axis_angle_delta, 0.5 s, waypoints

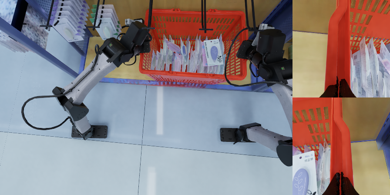R 371 -339 280, 75 1 -67, -12 -98 -15, 4. L 399 85 269, 62 -21 -75, -7 -97 22, 3. Camera -6 2 978, 20 9 -97, 2 -100 -9

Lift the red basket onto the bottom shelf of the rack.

right position: 1.5 1.3 -1.2; rotation: 0.78 -0.25 0.58 5.6; gripper: 0.0
left position: 1.2 0.4 -1.5; rotation: 0.60 -0.58 0.56 1.1; gripper: 0.0
